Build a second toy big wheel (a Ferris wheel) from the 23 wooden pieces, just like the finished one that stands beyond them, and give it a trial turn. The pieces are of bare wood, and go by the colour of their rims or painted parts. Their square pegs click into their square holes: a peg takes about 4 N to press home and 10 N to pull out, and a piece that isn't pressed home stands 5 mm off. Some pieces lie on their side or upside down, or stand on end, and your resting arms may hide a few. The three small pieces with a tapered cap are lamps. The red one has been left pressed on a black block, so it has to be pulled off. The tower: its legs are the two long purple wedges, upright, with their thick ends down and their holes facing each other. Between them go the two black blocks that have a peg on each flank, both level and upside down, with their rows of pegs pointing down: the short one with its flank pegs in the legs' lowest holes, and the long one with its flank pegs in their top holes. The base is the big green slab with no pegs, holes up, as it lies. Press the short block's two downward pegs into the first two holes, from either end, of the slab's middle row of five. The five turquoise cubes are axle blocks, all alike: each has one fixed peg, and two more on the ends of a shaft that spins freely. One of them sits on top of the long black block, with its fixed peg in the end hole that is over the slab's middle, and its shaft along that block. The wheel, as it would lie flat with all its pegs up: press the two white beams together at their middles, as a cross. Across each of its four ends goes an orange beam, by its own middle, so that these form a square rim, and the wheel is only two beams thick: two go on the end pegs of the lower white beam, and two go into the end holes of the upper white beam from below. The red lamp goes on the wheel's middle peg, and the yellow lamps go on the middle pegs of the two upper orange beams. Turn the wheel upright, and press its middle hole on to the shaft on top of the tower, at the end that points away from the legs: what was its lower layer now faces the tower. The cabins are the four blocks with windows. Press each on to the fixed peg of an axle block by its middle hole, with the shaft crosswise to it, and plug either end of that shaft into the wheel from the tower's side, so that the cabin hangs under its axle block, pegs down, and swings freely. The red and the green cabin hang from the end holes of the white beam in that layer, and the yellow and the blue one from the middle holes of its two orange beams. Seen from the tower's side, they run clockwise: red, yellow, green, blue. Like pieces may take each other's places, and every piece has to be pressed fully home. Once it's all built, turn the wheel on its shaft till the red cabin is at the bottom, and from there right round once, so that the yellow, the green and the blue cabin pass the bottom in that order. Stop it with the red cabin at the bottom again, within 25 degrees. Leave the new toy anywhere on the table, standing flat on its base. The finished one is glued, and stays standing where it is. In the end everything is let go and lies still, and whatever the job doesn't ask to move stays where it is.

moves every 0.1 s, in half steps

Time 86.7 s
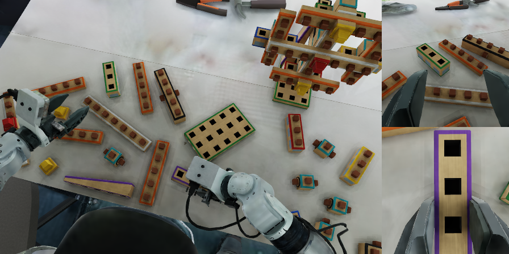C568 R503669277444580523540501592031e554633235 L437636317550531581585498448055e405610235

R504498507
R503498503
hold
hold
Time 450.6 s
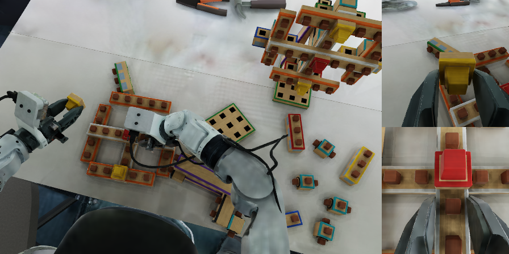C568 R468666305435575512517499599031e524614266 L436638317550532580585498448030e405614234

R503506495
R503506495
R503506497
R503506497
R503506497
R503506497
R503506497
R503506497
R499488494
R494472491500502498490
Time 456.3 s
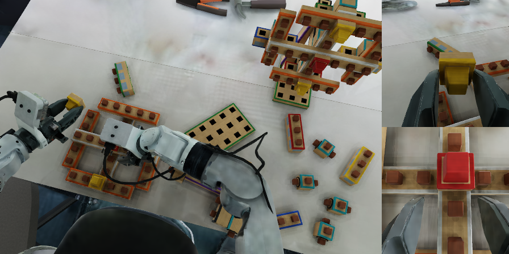C568 R458666297439578516526501596054e520615266 L436638317550532580585498448030e405614234

R504500501
hold
hold
hold
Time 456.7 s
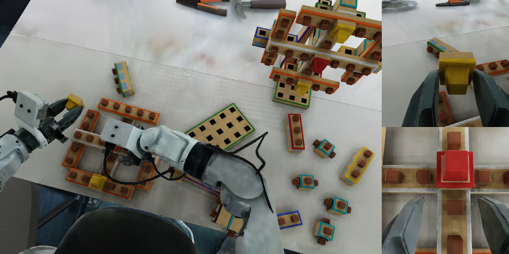C568 R458666297440578516526500596055e520615266 L436638317550532580585498448030e405614234

hold
R518476496 L509504502494510511490
R537454492 L515510505491520523490
R526458488 L511510504490516519490
R520456489497504513500 L504516501489514517490
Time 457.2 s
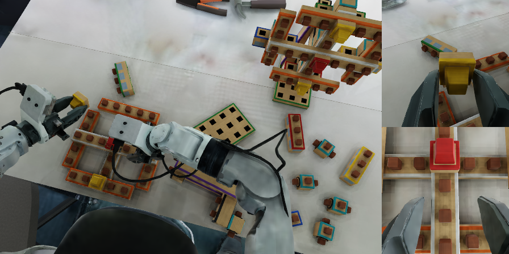C568 R465660298440578518528499596055e527612266 L438638317554540574580504440030e405609239

R526446498497512521500 L509516502488516521490
R531446503497514521500 L509514504490514521490
R527442502497514525500 L509518502488516521490
R530438508498518529500 L507518503487518523490
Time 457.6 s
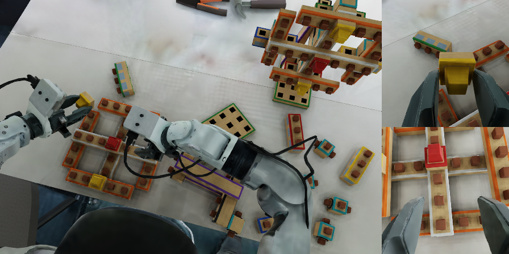C568 R472652299434571524537504593055e536611264 L441639318556551565571511431030e406605243

R527446510499516525500 L505516503490514521490
R525442509500516527500 L502522500488512521490
R532436513501520531500 L504524499485516524490
R529444512500518527500 L502520500487514523490
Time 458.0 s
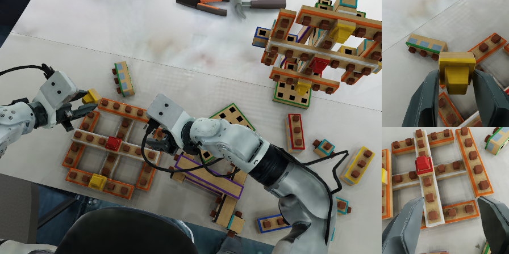C568 R478645301429563531546509588055e544611260 L444639320557558558562516423030e408601249

R525438513500516529500 L495536495483512526490
R532434515501518531500 L497538495482516529490
R532444513500518527500 L500524500487514523490
R532440513502518528500 L495530497483512526490
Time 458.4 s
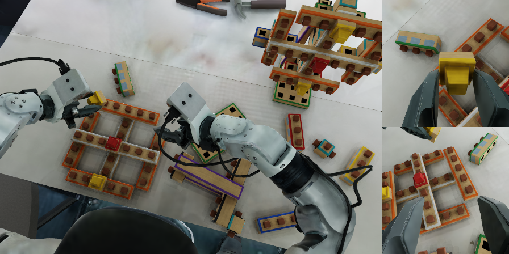C568 R485635304424551540555517582055e551611255 L447642320553571547550519415030e409604254

R536434515501520531500 L500528498484514528490
R534442515502518526500 L502520502489514523490
R539444510502520526500 L498524500487514525490
R551446509504524526500 L500520502487516525490
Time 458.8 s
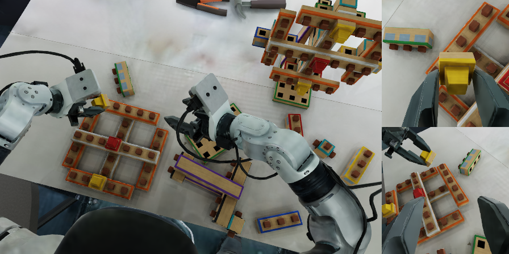C568 R492627306424541550562525574055e556611250 L449645320547580536538519409030e412606260

R549450508503522524500 L503514505491514523490
R553458500506520517500 L498518502489512525490
R567468495505524513500 L503514503489514525490
R574474492507526513500 L505512505491516525490
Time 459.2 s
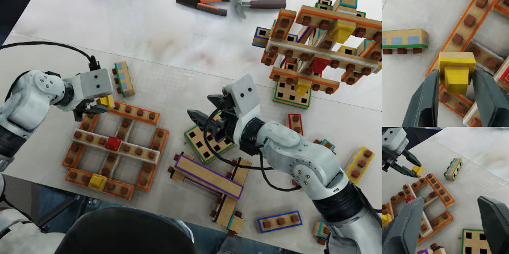C568 R504622306430534562571529564055e562611242 L450647321539588527526518405030e416607265

R569480487508524508500 L503514505491516525490
R572490482509524502500 L505514505491516523490
R575496479508524500500e520502432 L508510507491516523490
R546492488506514501500e511508457 L501506504496510517490
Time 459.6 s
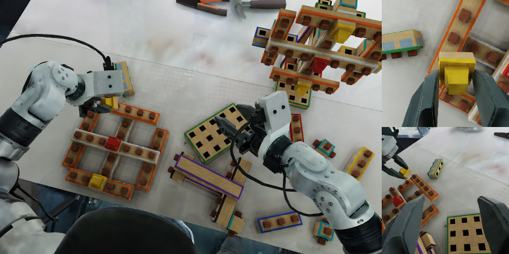C568 R516623303439533572579529554055e566610230 L452649321530593519514515402030e420607270

R548492487510514498500 L501506506496510517490
R562504482508518492500 L506506507494514518490
R576514475508522490500 L510504510493516522490
R548496487511514493500 L503504505496512517490
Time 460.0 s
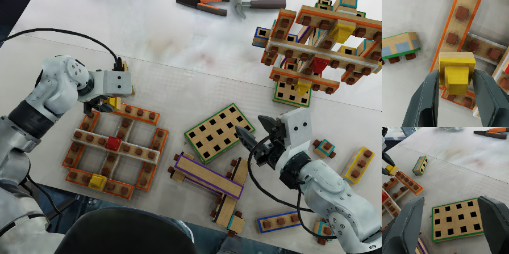C568 R527626299449534579586524545055e568609220 L453650322522597513505512401030e425607274

R549496489511512493500 L503504505496512517490
R560504485510516492500 L508502507496514519490
R577514477508522488500 L510502510495516522490e534480523
R550496487510514492500 L504500507496512517490e524478517
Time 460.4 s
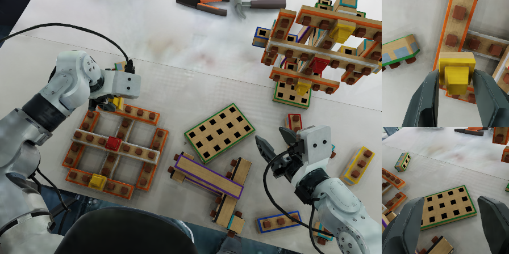C568 R538630295459535584591520536055e568606212 L455651322512599508496509400030e429606277

R551492489512514491500 L503504505493512516490
R560502485510516490500 L509508504492514518490
R577514477508520488500 L514504507492518520490
R555498490510514490500 L504498509498510517490
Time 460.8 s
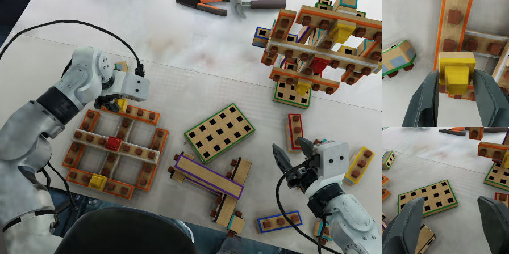C568 R547633291468534589595514528055e566605206 L456653322504600501486502401030e434605280

R559500487510516490500 L502498510498510517490
R567510481506518489500 L506498509496514519490e538482514
R576518475506520489500 L510498510495518522490e544480515
R558506485506516490500 L504498507495512515490
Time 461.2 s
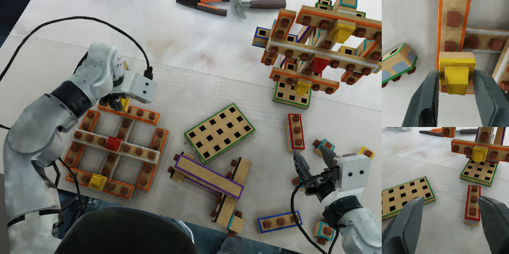C568 R558635288480532592598508519055e565606201 L458654323494600498478497403030e440603282

R548506485504512491500 L501506506498506511490
R546510486502512491500 L501506506500504508490
R546512484503512493500 L504506507502504508490
R538510485503510493500 L502506508502504508490
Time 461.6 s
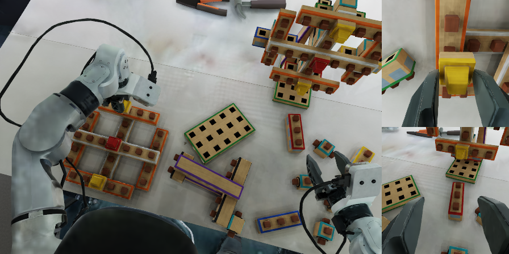C568 R564636286487531594599504512055e564608199 L458657323490599496476493403030e443604282

R532510487501508494500 L500502508502504508490
R526508488499508496500 L502500508503504505490e515486503
R524508489499508496500 L500500508503502505490e513484503
R524508489499506496500 L501500506
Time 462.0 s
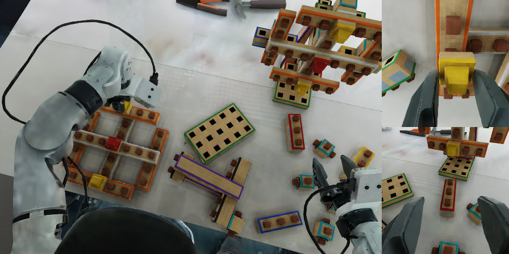C568 R568637285491531595600502509055e564609197 L458658323488599496474493404030e444603283

R525506490501506496500 L501502506501502504490
R524508489499506496500 L503502505
R516508490 L503502503
R510506492
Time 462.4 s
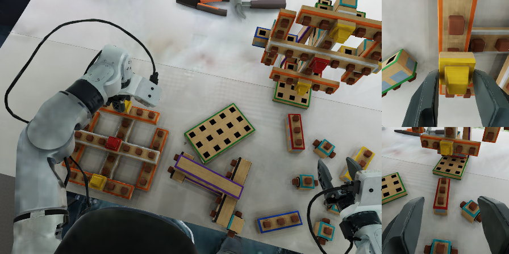C568 R570638284493530595600501507055e563609197 L458658324487599496474493404030e445603283

R509504494
R507504494
R507504494
R507504494
R505502497
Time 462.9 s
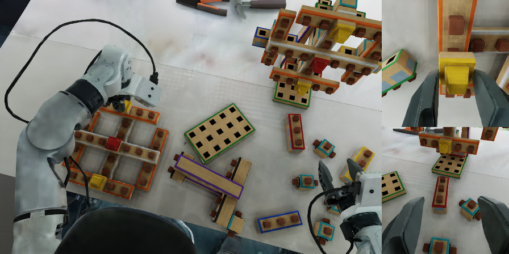C568 R571639284494531595600501506055e563609197 L458658324487599496474493404030e445603283

R503500497
hold
hold
hold
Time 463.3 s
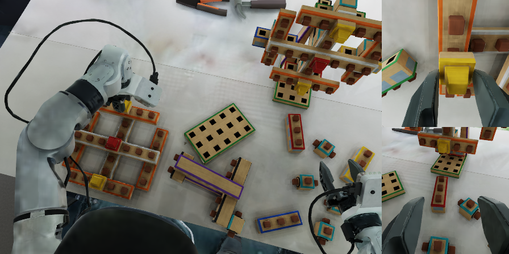C568 R571639283494531595600500506055e563609197 L458658324487599496474493404030e445603283

hold
L505500503501504504490
L508500507503504505490
L507506505503504505490
L503510503501502506490
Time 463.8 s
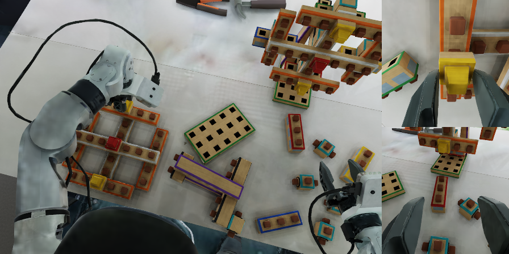C568 R571639283494531595600500506055e563609197 L459658324487599496474493404030e446603283

L503512503
L501514504
L502516502503504503490
L504514499503504503490
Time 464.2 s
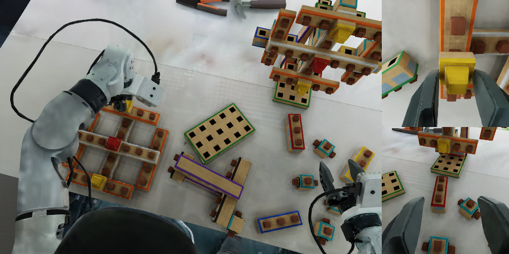C568 R571639283494531595600500506055e563609197 L459658324487599496474493404030e447603283

L505516497
L505516495
L507516492e504490501
L508516490e506490501
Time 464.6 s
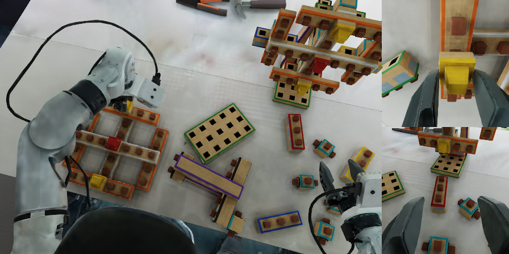C568 R571639283494531595600500506055e563609197 L459658324486599498474495404030e446602283

L508516488
L510516488
L508516488
L508518488496504501490
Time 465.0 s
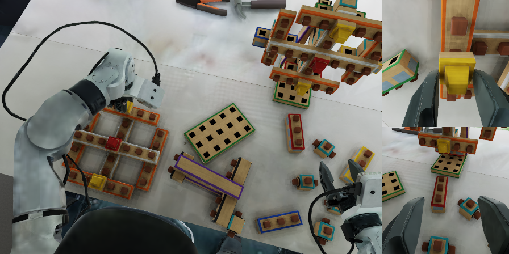C568 R571639283494531595600500506055e563609197 L459658324486599500475496403030e445601283

L508518488499504504490
L508518490504506507490
L508518490506506509490
L508518490506506509490
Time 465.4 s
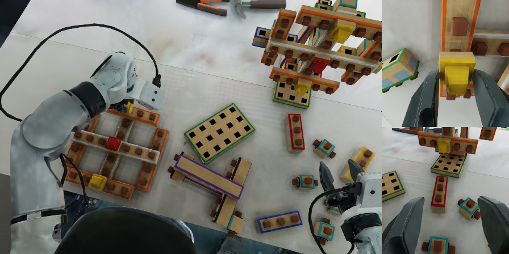C568 R571639283494531595600500506055e563609197 L459658324484599503476499403030e445600283

L507518492504506507490
L504518499499506504490
L503520497497508503490
L503518497497508503490
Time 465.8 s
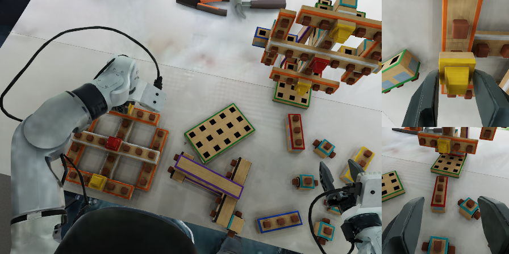C568 R571639283494531595600500506055e563609197 L459659324482598505475500403030e445600283

L503514495498506502490
L503514495
L503512495e511498502
L503512497e511498502
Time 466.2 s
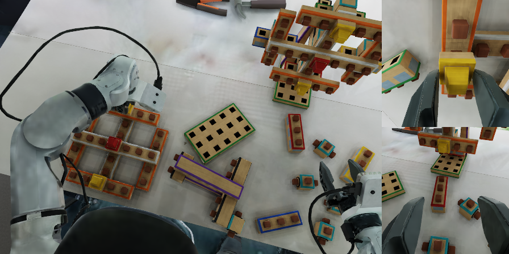C568 R571639283494531595600500506055e563609197 L459659324483598505474500403030e445600283

L503514495
L501512496
L503514495
L503514497
L502498500
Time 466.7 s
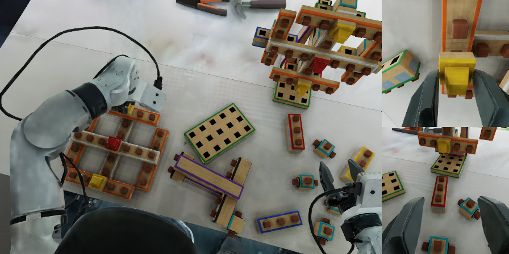C568 R571639283494531595600500506055e563609197 L459659324483598505474500403030e445599283

L502484500500502502490
L504480499
L501476504
L498480509507498496490
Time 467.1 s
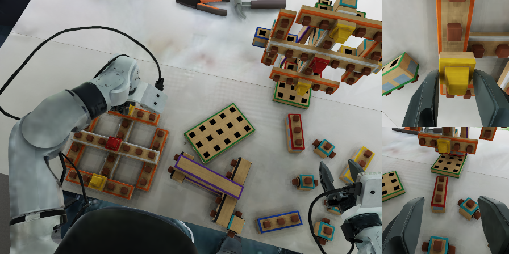C568 R571639283494531595600500506055e563609197 L460658323483599504472499404030e444599282

L498484509510498492490
L499488506516500480490
L503490505520502471490
L503492503521502467490
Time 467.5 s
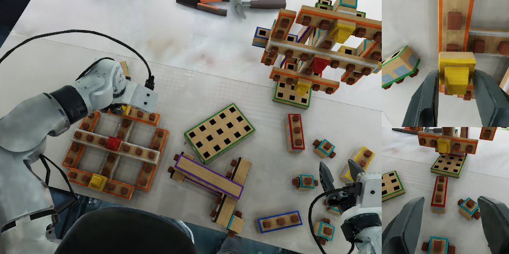C568 R571639283494531595600500506055e563609197 L457657323493599510474508404030e437597280

L509494502521504465490
L513498503520504469490
L515500503517504474490
L515498505511504485490
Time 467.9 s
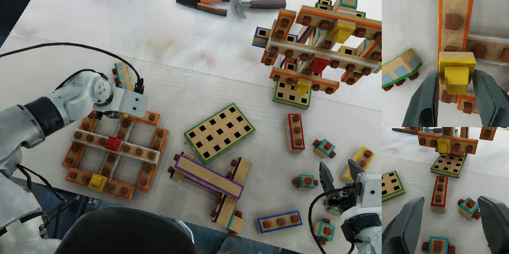C568 R571639283494531595600500506055e563609197 L457659322511598519477521405030e428598276

L512492508507504492490
L508490508
L506492509
L502492510
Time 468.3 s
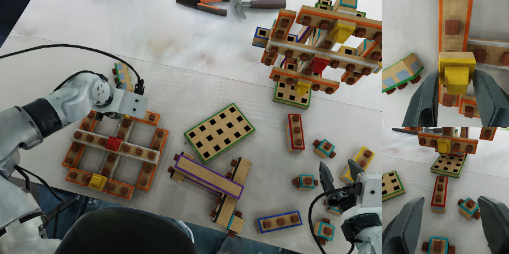C568 R571639283494531595600500506055e563609197 L458659322514597520476523406030e427598275

L502492510
L504492507
L505494505
L502498502
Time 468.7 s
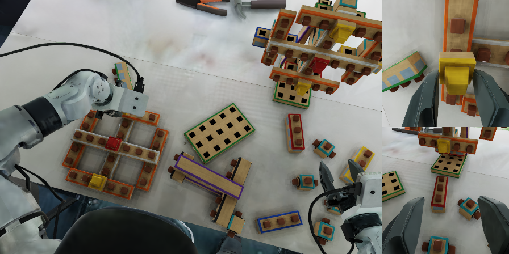C568 R571639283494531595600500506055e563609197 L458658323515597522477525406030e427598275

L502500500
hold
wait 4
L500500498502500502490
L498500498
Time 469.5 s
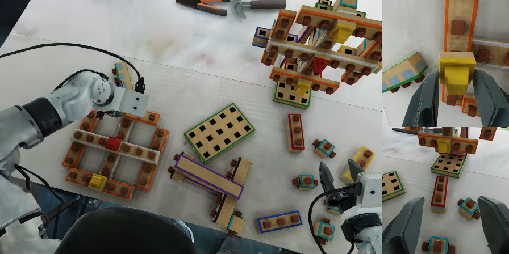C568 R571639283494531595600500506055e563609197 L458658322515596522476525406030e427598275

L498504498
L494510501
L496512501
L498514500
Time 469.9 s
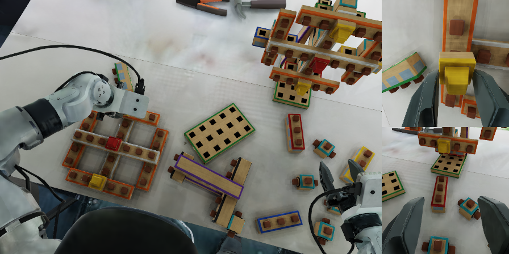C568 R571639283494531595600500506055e563609197 L458659322514596523477526406030e427598275

L502510502
L504506501
L506506501
L507506503
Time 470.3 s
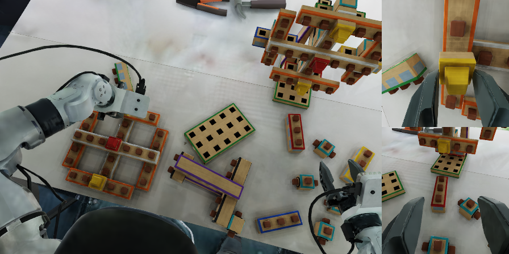C568 R571639283494531595600500506055e563609197 L458659323514596523477525406030e428598276

L509506504
L510506506
L511508504
L511508504
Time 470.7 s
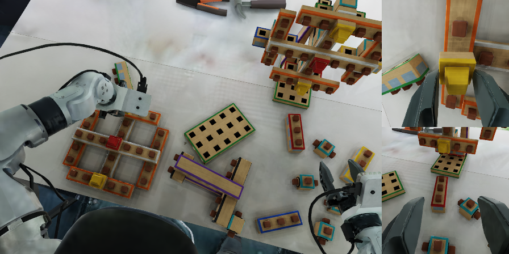C568 R571639283494531595600500506055e563609197 L459659324513596523477525406030e429599276

L511508502
L508510500
L508510498494502511490
L508510498487502525490
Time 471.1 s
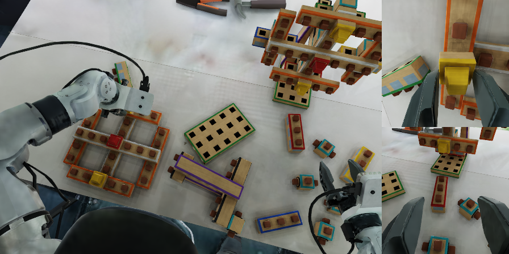C568 R571639283494531595600500506055e563609197 L460659324513597522477525406030e430599277

L503510497481500535490
L497508497480500537490
L495508497480500537490
L495508497480500537490
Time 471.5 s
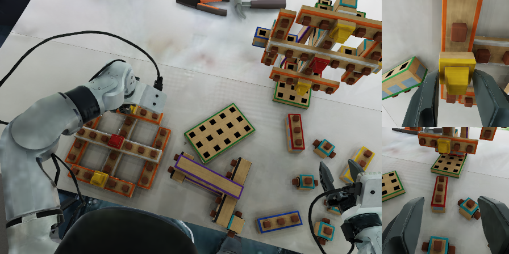C568 R571639283494531595600500506055e563609197 L462660325489599510473507404030e442599282

L489506494485498526490
L482504494492498512490
L484504493497498505490
L486504493
